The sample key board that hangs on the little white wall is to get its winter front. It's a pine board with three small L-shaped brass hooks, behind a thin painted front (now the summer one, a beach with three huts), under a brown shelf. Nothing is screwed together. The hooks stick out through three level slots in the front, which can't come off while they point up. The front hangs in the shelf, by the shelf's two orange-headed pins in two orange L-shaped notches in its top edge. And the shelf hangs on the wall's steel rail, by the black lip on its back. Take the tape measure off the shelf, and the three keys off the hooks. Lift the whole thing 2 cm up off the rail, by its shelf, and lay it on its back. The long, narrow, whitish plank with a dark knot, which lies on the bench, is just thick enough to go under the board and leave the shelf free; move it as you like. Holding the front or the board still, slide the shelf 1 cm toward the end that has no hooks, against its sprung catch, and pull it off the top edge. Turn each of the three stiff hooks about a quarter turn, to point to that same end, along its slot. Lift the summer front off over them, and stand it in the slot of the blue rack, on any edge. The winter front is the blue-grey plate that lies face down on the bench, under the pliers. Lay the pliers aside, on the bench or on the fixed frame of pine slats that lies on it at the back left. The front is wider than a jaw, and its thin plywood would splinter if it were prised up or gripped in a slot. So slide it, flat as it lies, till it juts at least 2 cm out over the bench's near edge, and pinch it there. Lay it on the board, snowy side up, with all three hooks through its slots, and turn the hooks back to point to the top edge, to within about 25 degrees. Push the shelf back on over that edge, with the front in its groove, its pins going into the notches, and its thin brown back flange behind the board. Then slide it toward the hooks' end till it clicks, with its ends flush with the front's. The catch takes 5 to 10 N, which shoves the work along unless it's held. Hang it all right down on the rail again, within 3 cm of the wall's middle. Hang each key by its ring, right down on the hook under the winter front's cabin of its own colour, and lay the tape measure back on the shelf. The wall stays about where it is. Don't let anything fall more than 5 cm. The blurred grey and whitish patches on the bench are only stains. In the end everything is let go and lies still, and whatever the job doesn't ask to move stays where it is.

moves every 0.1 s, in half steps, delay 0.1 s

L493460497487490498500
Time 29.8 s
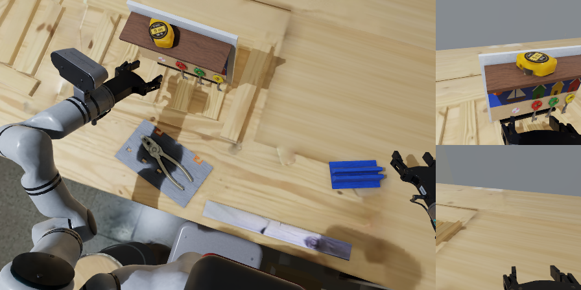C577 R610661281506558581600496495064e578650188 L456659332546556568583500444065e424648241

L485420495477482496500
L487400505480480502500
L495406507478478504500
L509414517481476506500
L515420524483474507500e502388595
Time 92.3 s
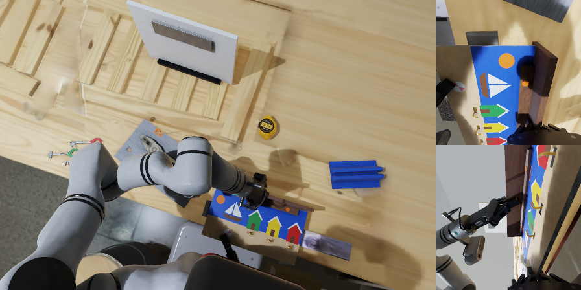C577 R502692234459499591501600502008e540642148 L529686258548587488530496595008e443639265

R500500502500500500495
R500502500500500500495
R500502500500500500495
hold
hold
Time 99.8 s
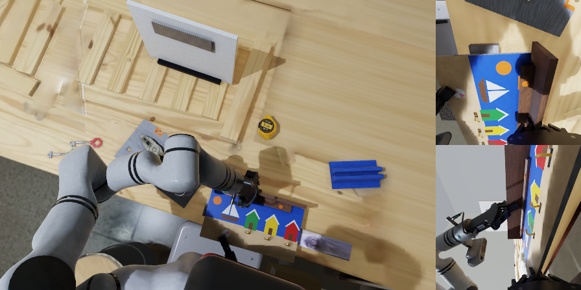C577 R501692234458498591500600502005e540642149 L525686260549586489528496596008e438639264

R507500505 L497502496
R507500505 L497502496
R509500504 L497502496
R507500505 L497502496
R507500505 L497502496
R507500505 L497502496
R507500505 L498502500
R507500505 L499502504
R507500505 L500502508
R507500505 L500500512
R507500505 L501500514
R507500503 L501500518
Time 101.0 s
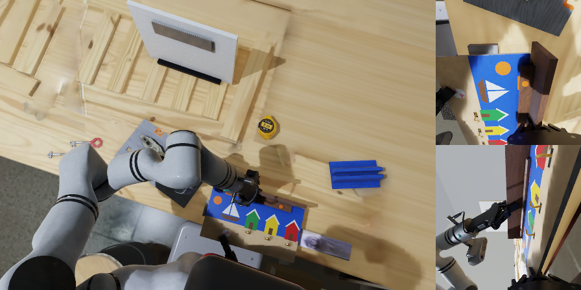C577 R501692234458498591501600502005e540642149 L525686260549586487529498596008e438639264

R507500503 L502500522
R506500501 L502500522
R504500501 L501500518
R504500501 L501500514
R504500501 L501500514
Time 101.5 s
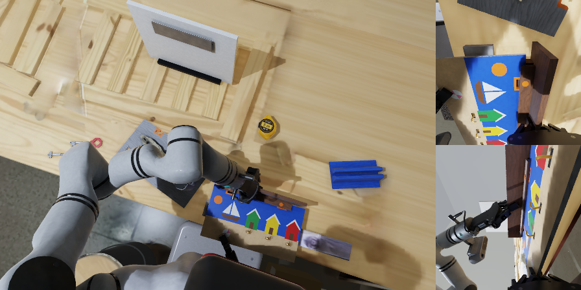C577 R501692234458498591501600502005e540642149 L525687262549586486530498595008e439638265

R504500501 L501500514
R504500501 L500500510
R504500501 L500500510
R504500501 L500500510
R504500501 L501500506
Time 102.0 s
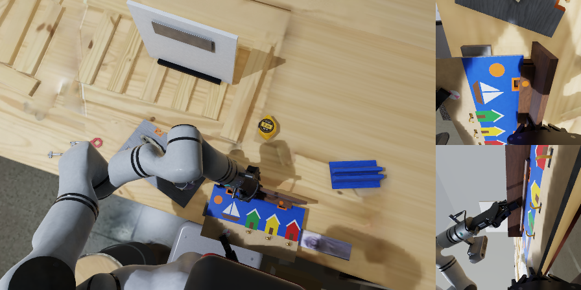C577 R501692234458498591501600502005e540642149 L525686263549586487529497596008e439638265

R504500501 L501500504
R504500501 L501500504
R504500501 L501500504
R504500501
R504500501
R504500501
R504500501 L504500509
R504500501 L509498515
R504500501 L517498515
L527496511
L521496502
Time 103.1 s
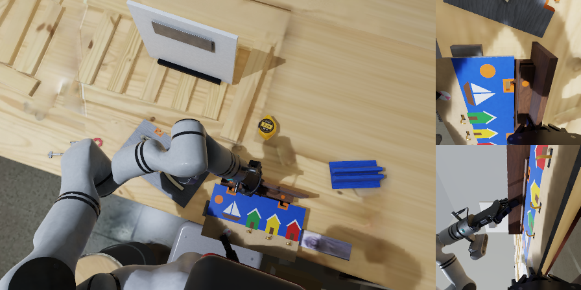C577 R501692234459498591501600502005e540642149 L527687267548587489528497596008e440637266

L515496503
L515496505
L516496507
L513496504e505486513
L511496504e502486512
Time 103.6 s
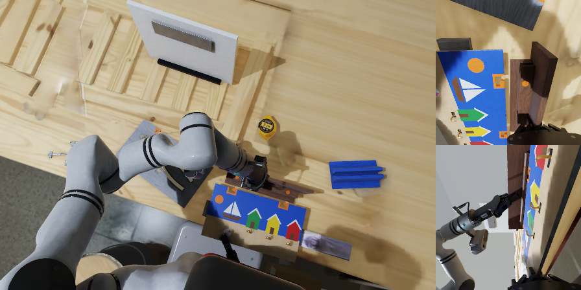C577 R502692234459498591501600502005e540642149 L530687269548587489528497596008e443635268

L508496509
L508498509
L505498505
L504498499500500500521
L502498498500500500521
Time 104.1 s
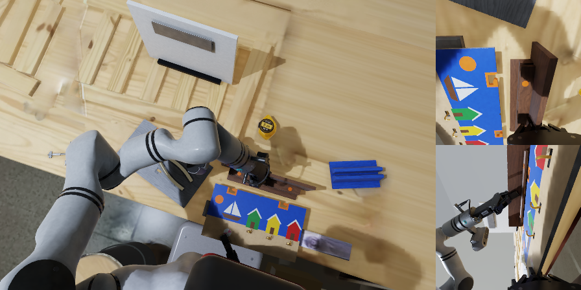C577 R502692234459498591501600502005e540642149 L531687272548587489528497596009e444634270

L501498496500502498517
L501498496
L501498496
L503498495
L503498495
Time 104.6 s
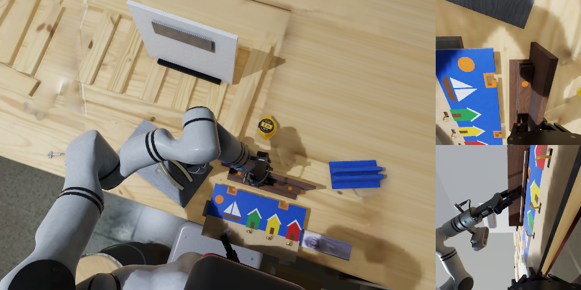C577 R502692234459498591501600502005e540642149 L531687272549587489529496596027e444634270

L503498493
L503496493
L503496493
L503498493
L501498496
L501498496
L501498494
L503498493
L501498496
L501498496
L501498496
L503498495
L503498495
L501498496
L501498496
L501498496
L501498496
L501498496
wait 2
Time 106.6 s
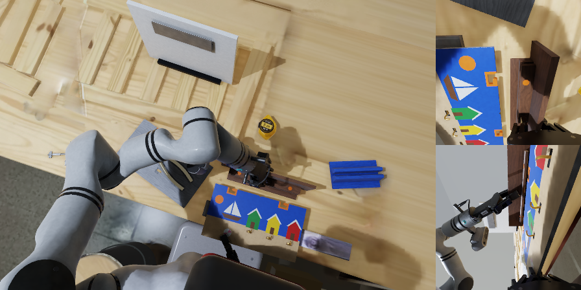C577 R502692234459498591501600502005e540642149 L532686271549586489529496596027e443633270

hold
L486474503
L471448508
L464438513
L463440511
L479464508524542496489
L493490505547582491489
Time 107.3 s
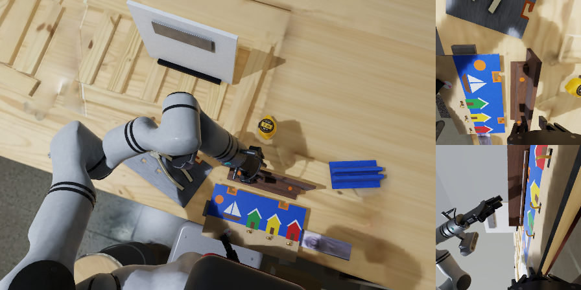C577 R502692234459498591501600502005e540642149 L525674273549586488535493593026e440628274

L498500502553590488492
L500498502551592488500e497492505
L500498502551592488500e499494504
L502500500550590486500
L500500500552592486500
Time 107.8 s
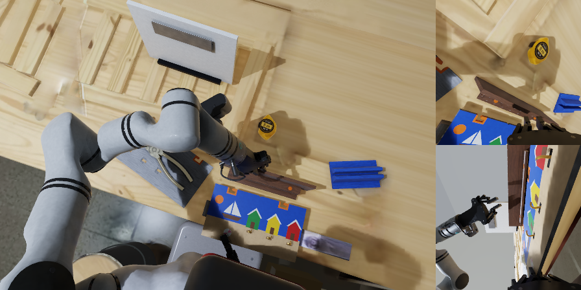C577 R502692234459498591501600502005e540642149 L524674273548587488586455522017e438624276

L500500502553592488500
L500498502553592488500
L500498502550590486500
L500500502550590486500e496494503
L500500502553592488500e498496502
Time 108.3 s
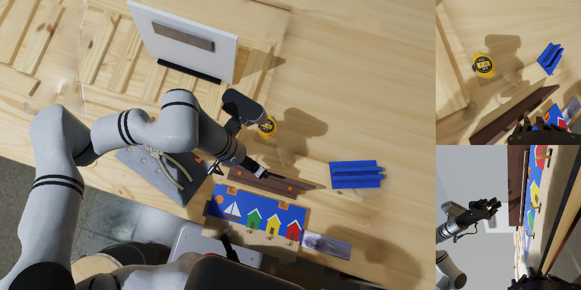C577 R502692234459498591501600502005e540642149 L524673273549586488556458429017e435620278

L500500500553592488500
L500500500553592488500
L500500502551590488500
L500498502550590486500
L500498502550590486500
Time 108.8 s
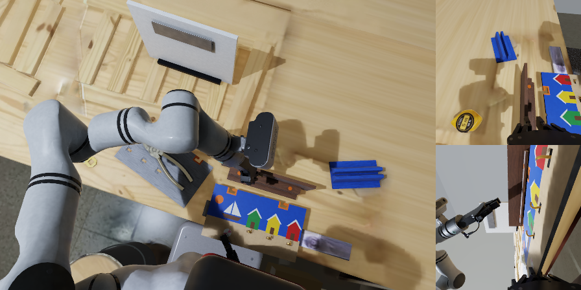C577 R502692234459498591501600502005e540642149 L524674273548587488472502404017e434618279

L500500502553592488500
L500500502553592488500e500498502
L500500502553592488500e500500500
L500502500551590488500
L500500500550592486500
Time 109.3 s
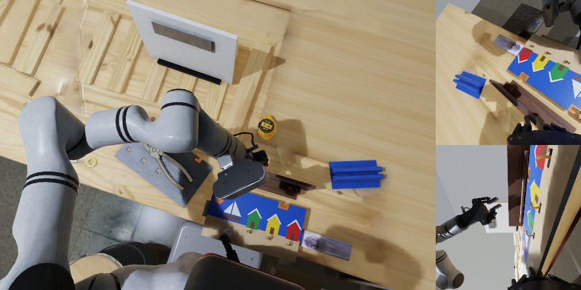C577 R502692234459498591501600502005e540642149 L524674273548587488415544471017e434615280

L500498502550592486500
L501500504553590488500
L500500502553590488500
L500498502552590486500
L500498502550592486500e500502500
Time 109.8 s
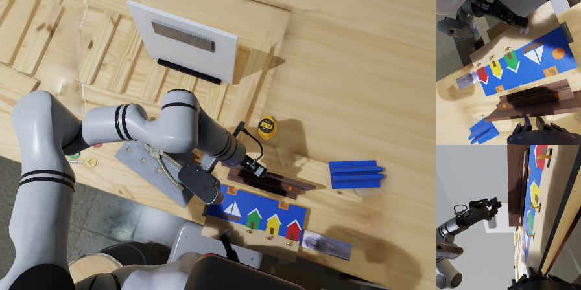C577 R502692234459498591501600502005e540642149 L524674273549587488439543566017e433612281

L500500500551592488500e504502499
L502502498551590488500
L502500500551590488500
L500498502550590486500
L500500502552592486500
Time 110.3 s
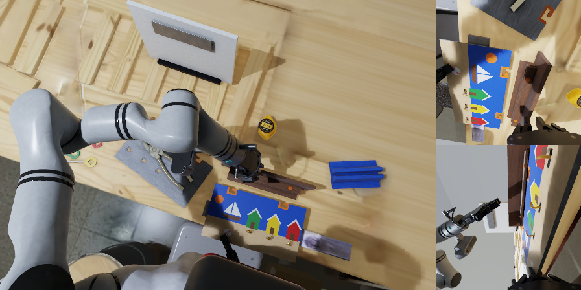C577 R502692234459498591501600502005e540642149 L524674273548587488522502598017e433611282

L500500502553592488500
L500500500553592488500
L516506477532566496500e531504502
L528512452511540506500e562506505
L539514436508538509500
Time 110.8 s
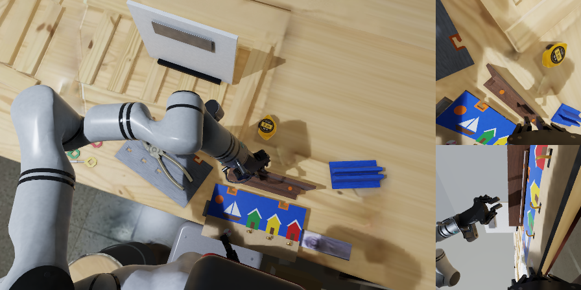C577 R502692234459498591501600502005e540642149 L526675270546588487579467551017e436610282

L537514436508538509500
L536514434508538509500
L534516432508538509500
L532516433510540508500
L532514433510540508500
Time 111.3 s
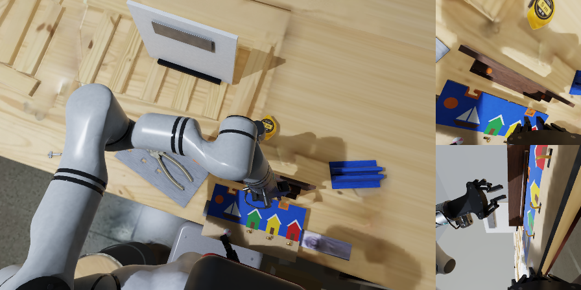C577 R502692234459498591501600502005e540642149 L534679255533592480594471520017e456608282

L532514431510538508500
L529516429510538508500
L516510456505524505500
L513510461505520505500
L515514462507522507500
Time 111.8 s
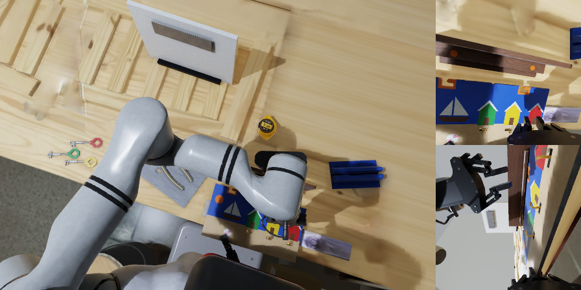C577 R502692234459498591501600502005e540642149 L541682241521595479597476490017e474606275

L516514454507524505500
L507508472503514504500
L506508478503512504500
L506510480505512503500
L506510477504512501500
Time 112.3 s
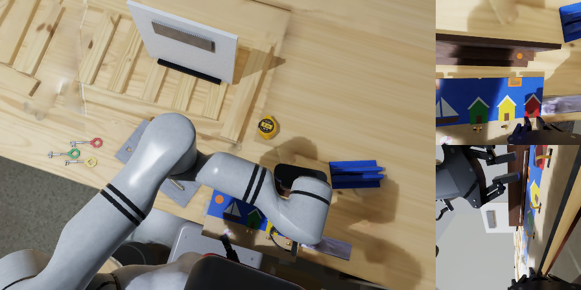C577 R502692234459498591501600502005e540642149 L544684234515597480595480475017e483605270

L505508483502510502500
L506506487502508502500e516484489
L504506487502508502500e515480491
L506504489502508500500
L506504491502506502500
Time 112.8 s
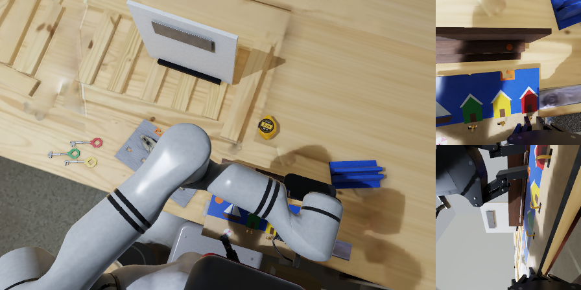C577 R502692234459498591501600502005e540642149 L545686230512597481593482467017e487603266

L502506489502506502500
L500502492
Le502490500
hold
hold
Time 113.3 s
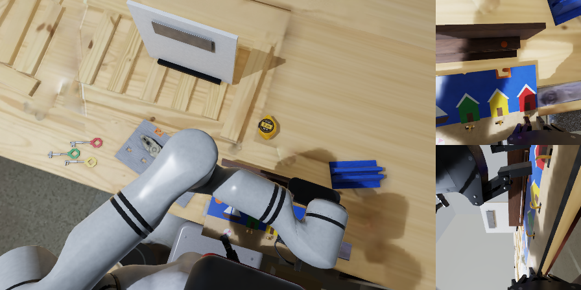C577 R502692234459498591501600502005e540642149 L545687228511598482592483464017e489602265

hold
hold
L502510498
L501518496
L500524492
L501524494
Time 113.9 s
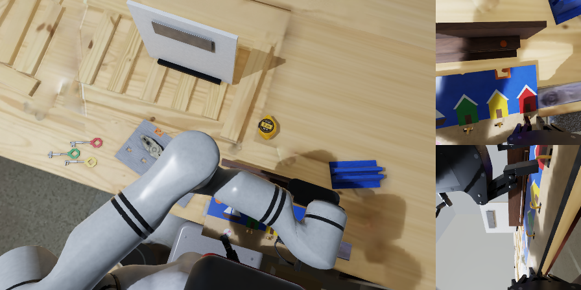C577 R502692234459498591501600502005e540642149 L545689228511598482592483464017e489602264

L501514496498500500484
L500506498498500500484e504492499
L504500497500500500491e504490499
hold
hold
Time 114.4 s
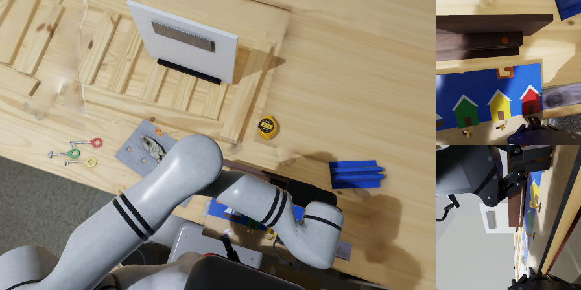C577 R502692234459498591501600502005e540642149 L545691227510598482592484464005e490602264

hold
L504500499495462505496
L502500500490424512496
L502500498490416514497
L500500500491416516500
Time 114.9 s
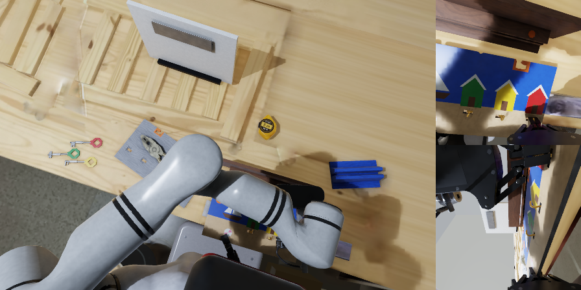C577 R502692234459498591501600502005e540642149 L545691227511598482599489501003e489603264

L500500500491416516500
L498500500491416516500
L498500498491416518498
L496500499489414518499
L496500499489414516499e500488502
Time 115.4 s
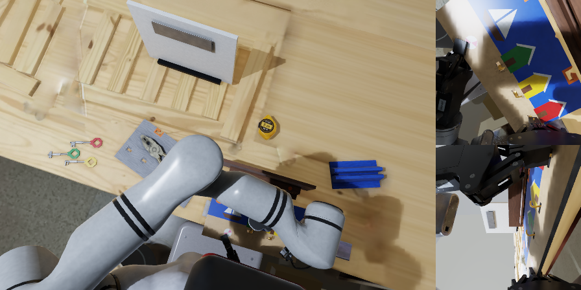C577 R502692234459498591501600502005e540642149 L546691227511598482567506574002e490602264

L496500499489416516498e500488502
L496500501496454511514
L496500501499490504514
L496500501500500500511
hold
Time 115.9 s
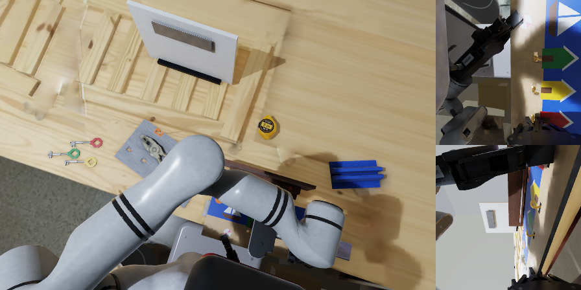C577 R502692234459498591501600502005e540642149 L546691227511598481527515595014e490601264

hold
hold
hold
L497486505
L495468507
L478476510501500508500
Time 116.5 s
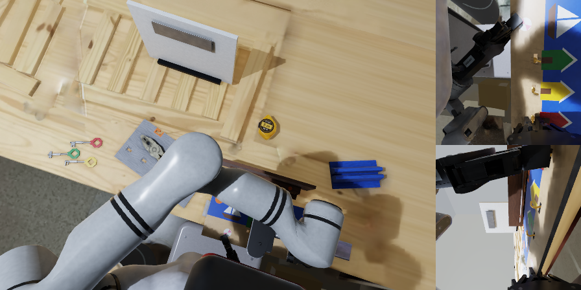C577 R502692234459498591501600502005e540642149 L545689227511598482527515595015e489600264

L463492511505500513500
L461500509505500513500
L478500504501500508500
L483500505501500506500
L481500506503500507500e504484497
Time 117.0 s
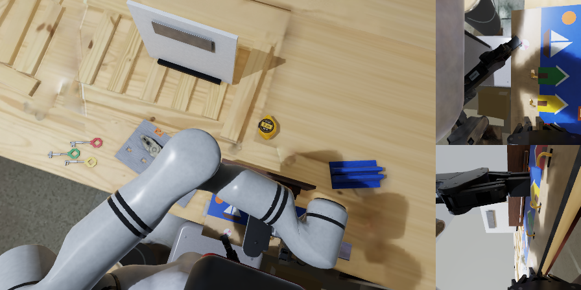C577 R502692234459498591501600502005e540642149 L538687230503599484525515596015e489597265

L478500504503500507500e506482497
L486498503
L488500502501500504500
L488500502501500506500
L486500503501500506500
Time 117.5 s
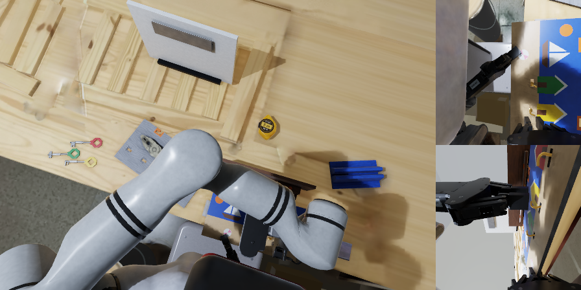C577 R502692234459498591501600502005e540642149 L534687231498599486524514596015e489595265

L486500501501502506500
L490500500500540498500
L496502499496576491500
L498502498496586489500
L498500498496586489500
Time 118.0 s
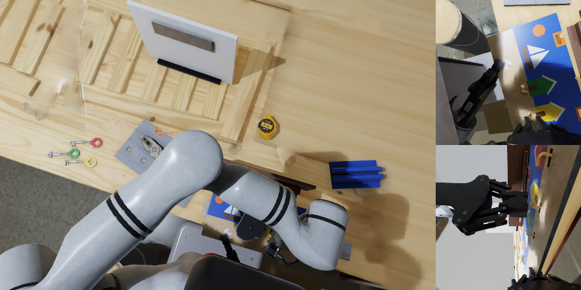C577 R502692234459498591501600502005e540642149 L532687232496599487559513580015e490595265

L499500496496588489500
L500502498496588489500
L500502498496586491500
L498500498496584491500
L497500496496586489500
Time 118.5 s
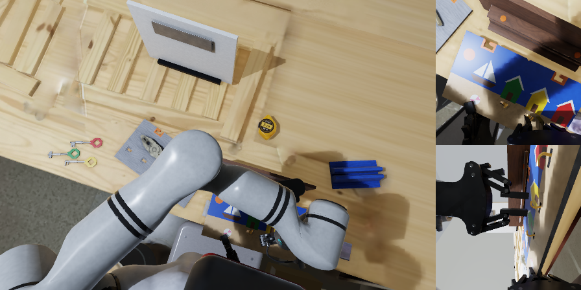C577 R502692234459498591501600502005e540642149 L533687232496599487599506509015e490597265

L500500498496586489500
L500500498497548494500
L500502498498510500500
hold
L497500496
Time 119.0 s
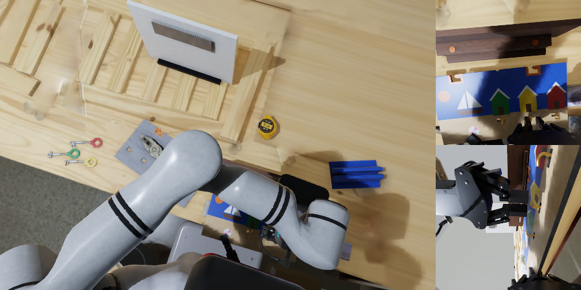C577 R502692234459498591501600502005e540642149 L533687232495599487593499464015e490597265

L497500496
L497500496
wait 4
L499508496
L499516496
L499520496
L500522498
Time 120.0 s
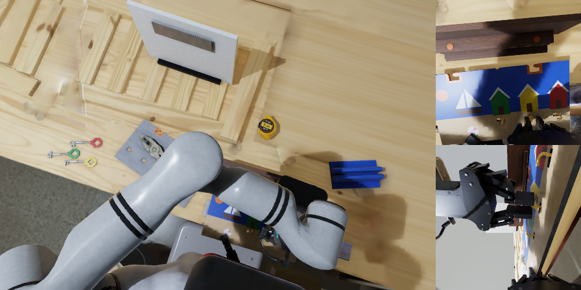C577 R502692234459498591501600502005e540642149 L532689231495599486593500464015e490598264

L500514498502500498485
L500504500502500500485
L502500502500500500493
hold
hold
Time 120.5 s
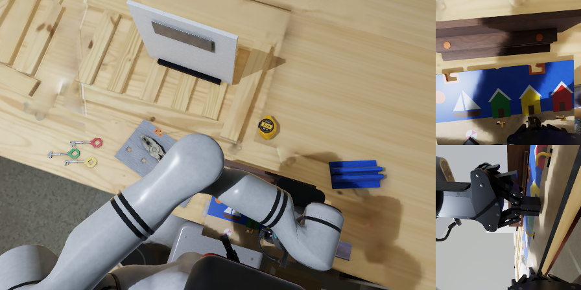C577 R502692234459498591501600502005e540642149 L532691231495599487593500464004e490600264

hold
L502500498501462504497
L502500498504424509497
L502500500504414511497
L500500500504414511498
L500498500504414511498
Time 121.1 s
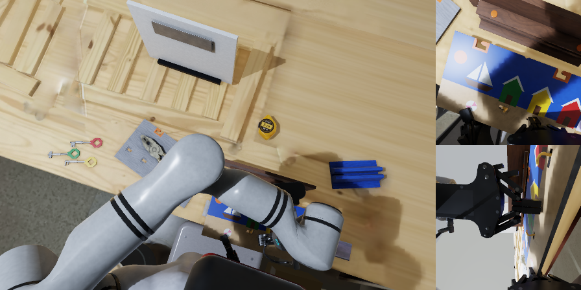C577 R502692234459498591501600502005e540642149 L532692231495599487598507518003e490599264

L500498500504414511498
L500498500504414511498
L500500500504414511498
L498500500504414511498
L498498500502414512498
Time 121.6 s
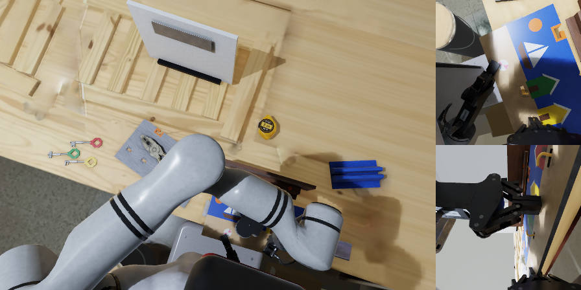C577 R502692234459498591501600502005e540642149 L532692231496599487551513585003e490598264

L498498500501454508514
L498500500500490502514
L498500500500500500511
hold
hold
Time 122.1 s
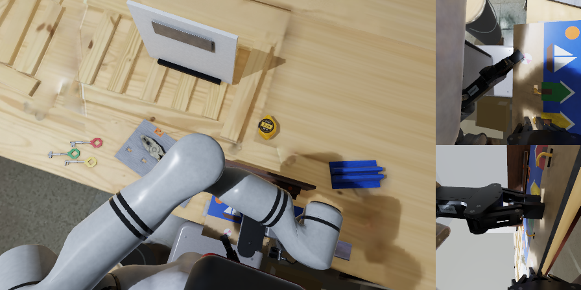C577 R502692234459498591501600502005e540642149 L532691230496599486524515596015e490598265

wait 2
L501484504
L501466506
L483474509
L466492513
L462500515
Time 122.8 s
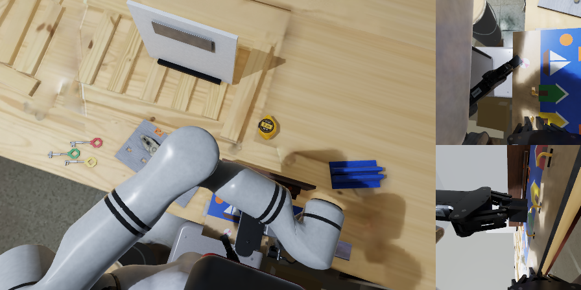C577 R502692234459498591501600502005e540642149 L530687231496599486525515596015e488595266

L482500512
L485500509
L483500507
L483500507
L487500507
